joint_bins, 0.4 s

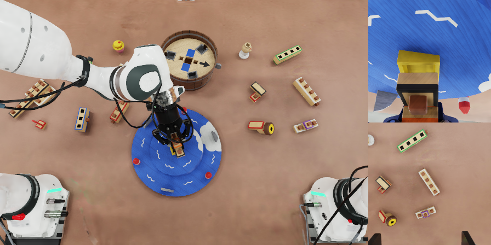R joints -2 -2 0 -88 3 77 0, 495 -527 495, -15 3 -99, -3 -100 -3, 88. L joints -20 28 -37 -124 -34 128 -49, 165 28 99, -66 -25 -71, 34 -94 1, 32. Camera 0 1 849, 32 1 -95, 1 -100 0

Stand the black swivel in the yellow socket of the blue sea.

128 128 128 128 128 128 128 254 129 128 127 127 128 128 128 1
